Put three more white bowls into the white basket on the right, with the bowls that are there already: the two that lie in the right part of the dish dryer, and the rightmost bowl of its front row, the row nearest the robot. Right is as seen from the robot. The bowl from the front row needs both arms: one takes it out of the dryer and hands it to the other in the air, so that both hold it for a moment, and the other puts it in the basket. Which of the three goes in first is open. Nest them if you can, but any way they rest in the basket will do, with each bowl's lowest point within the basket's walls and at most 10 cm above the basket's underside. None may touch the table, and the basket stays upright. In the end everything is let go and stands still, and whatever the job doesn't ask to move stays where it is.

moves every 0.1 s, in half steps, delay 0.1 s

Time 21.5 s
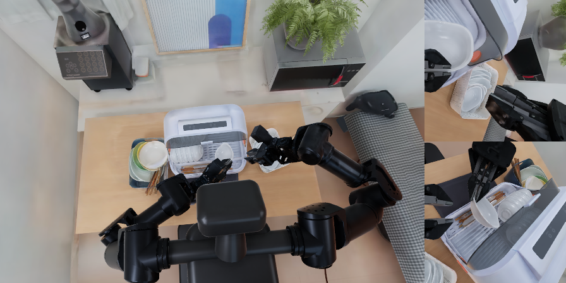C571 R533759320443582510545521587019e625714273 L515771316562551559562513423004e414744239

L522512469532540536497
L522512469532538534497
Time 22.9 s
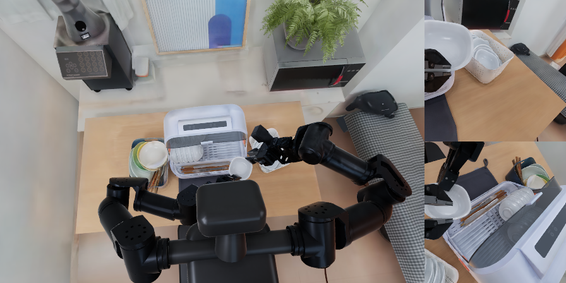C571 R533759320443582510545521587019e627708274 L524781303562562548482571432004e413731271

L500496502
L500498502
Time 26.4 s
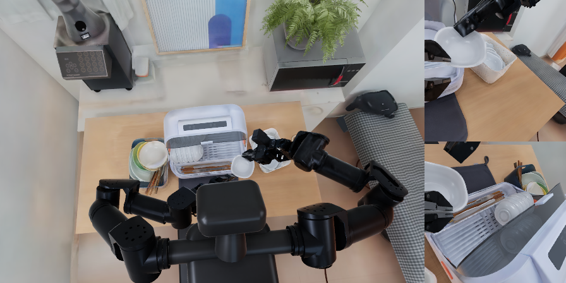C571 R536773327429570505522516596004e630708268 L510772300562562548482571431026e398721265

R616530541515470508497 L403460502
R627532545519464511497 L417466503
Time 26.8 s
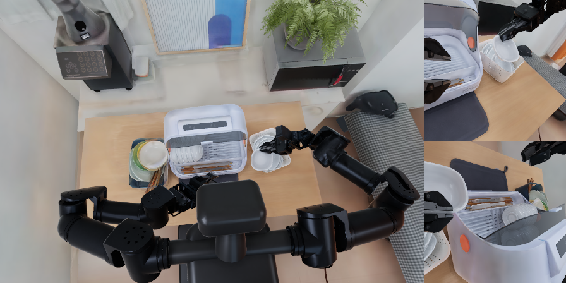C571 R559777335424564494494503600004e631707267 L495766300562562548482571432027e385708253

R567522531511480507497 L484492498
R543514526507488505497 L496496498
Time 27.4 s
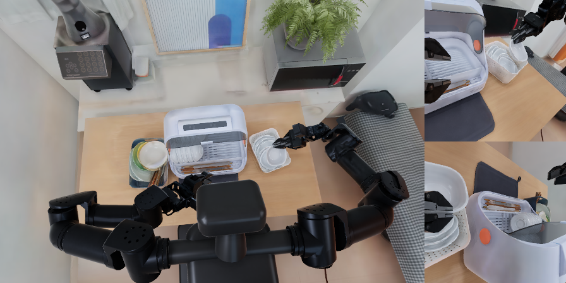C571 R566780339422562490486498599004e628711269 L493765300562562548482571432027e384706251

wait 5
R500514502
R500530502
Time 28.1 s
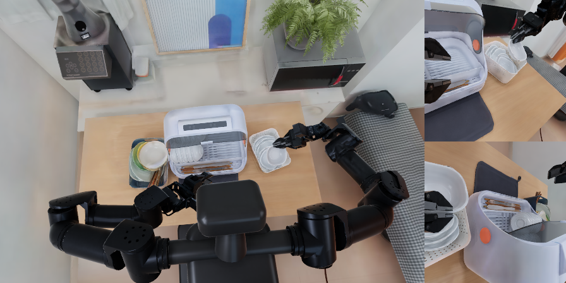C571 R567781339423563490486498599004e627712269 L493765300562562548482571432027e384706251

R498556504500496498497
R496574503500494498497
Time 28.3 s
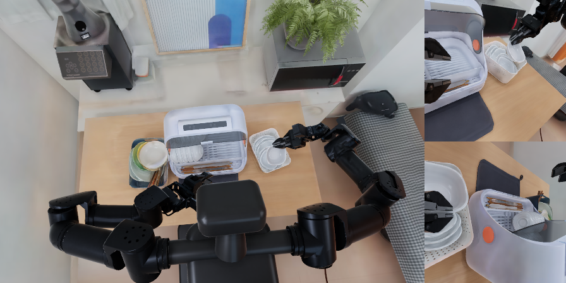C571 R567786340423563490485498599004e625715271 L493765300562562548482571432027e384706251

R492572503
R496564503498498500497
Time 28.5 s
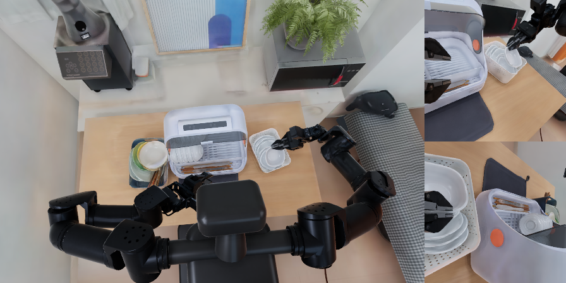C571 R566795340424564488483498599004e620721273 L493765300562562548482571432027e384706251

R498546502
R496530501
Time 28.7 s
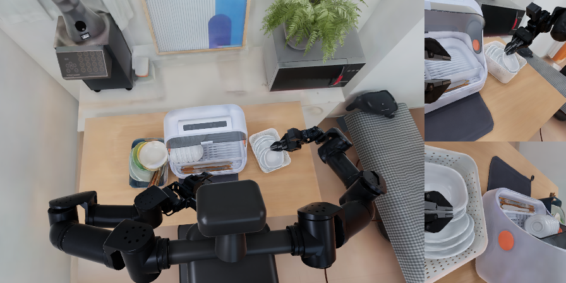C571 R566798341424564488483498599004e617723275 L493765300562562548482571432027e384706251

R498516500500500500514
R498506498500500500511
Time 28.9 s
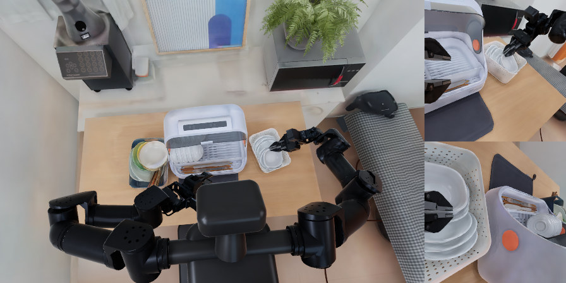C571 R566800341424563488483498599009e616724275 L493765300562562548482571432027e384706251

R498502498500500500507
hold
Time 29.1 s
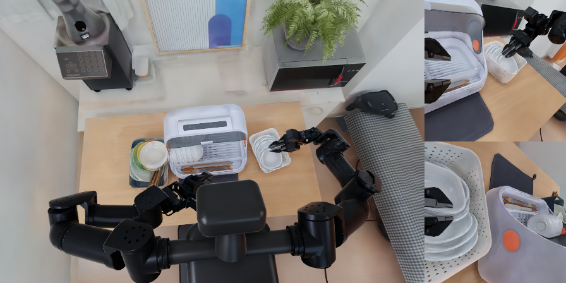C571 R566800341424563488483498599013e616724275 L493765300562562548482571432027e384706251

hold
hold
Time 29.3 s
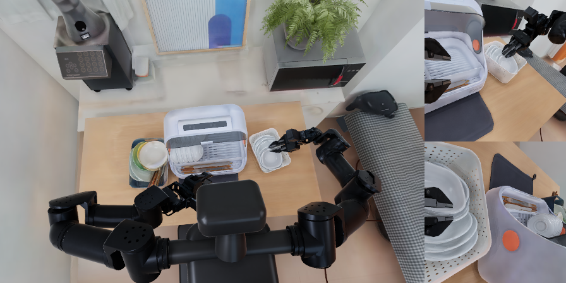C571 R566800341424563488483498599013e616724275 L493765300562562548482571432027e384706251

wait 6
R504484501
R508466501
R516432504500500500510
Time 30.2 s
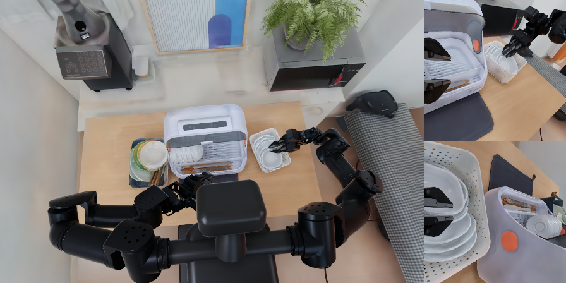C571 R567796340424563488483499599014e619721274 L493765300562562548482571432027e384706251

R522406505500500500510
R527394508502498500522
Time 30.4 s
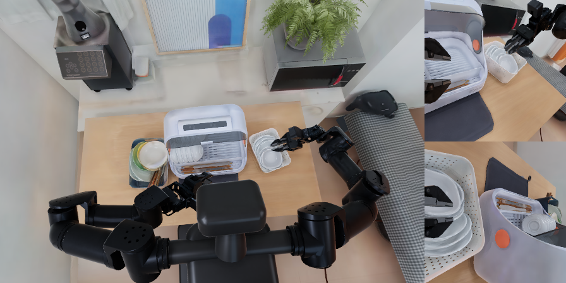C571 R568788341423563488483499599021e623717273 L493765300562562548482571432027e384706251

R529396506502498500518
R521422507502500498517
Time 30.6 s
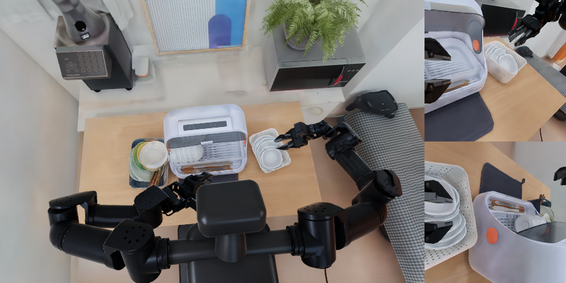C571 R571776341423563487483499599037e628710271 L493765300562562548482571432027e384706251

R515446506502500498509
R506472503502500500505
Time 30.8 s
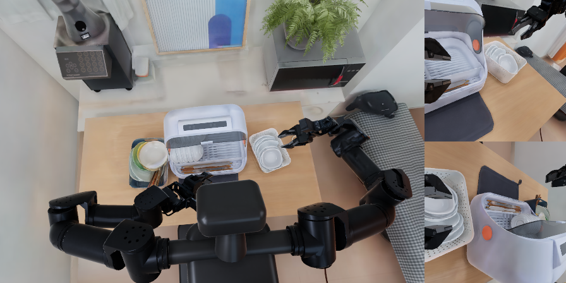C571 R572773341424563487483499599043e629708270 L493765300562562548482571432027e384706251

R503488504
R499494504
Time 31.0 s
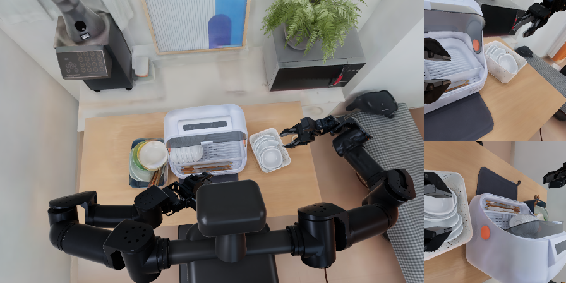C571 R573772341424564488483499599044e630707270 L493765300562562548482571432027e384706251

R499496504
R499496504
R500496502
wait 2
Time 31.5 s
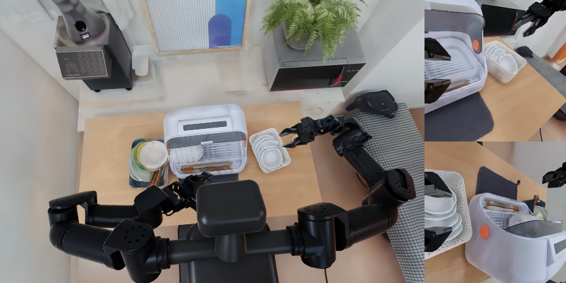C571 R573771341424563488483498599044e630707270 L493765300562562548482571432027e384706251

hold
hold
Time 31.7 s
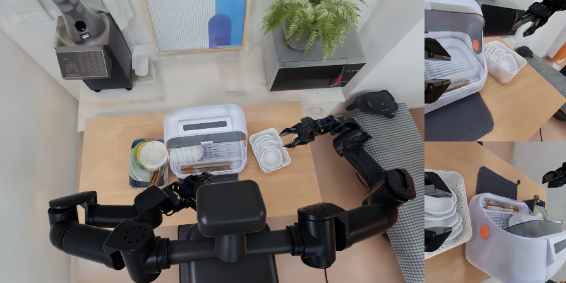C571 R573771341424563488483498599044e630707270 L493765300562562548482571432027e384706251

hold
hold
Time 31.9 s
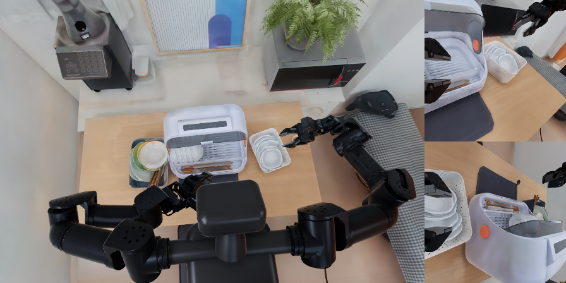C571 R573771342424563488483498599044e630707270 L493765300562562548482571432027e384706251

hold
hold
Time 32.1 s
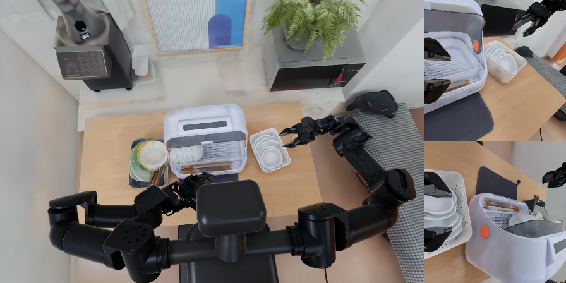C571 R573771342424563488483498599044e630707270 L493765300562562548482571432027e384706251

hold
hold
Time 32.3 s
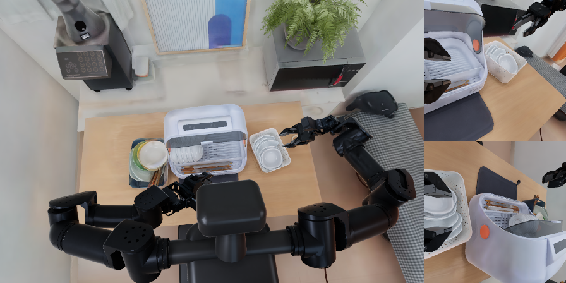C571 R573771342424563488483498599044e630707270 L493765300562562548482571432027e384706251

hold
hold
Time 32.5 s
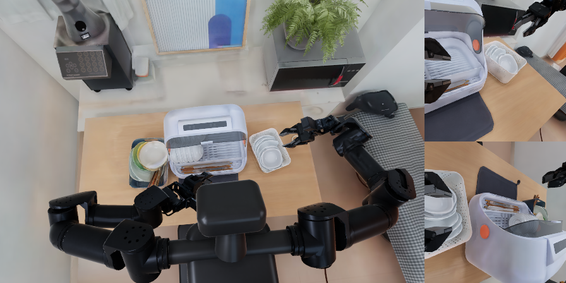C571 R573771342424563488483498599044e630707270 L493765300562562548482571432027e384706251

hold
hold
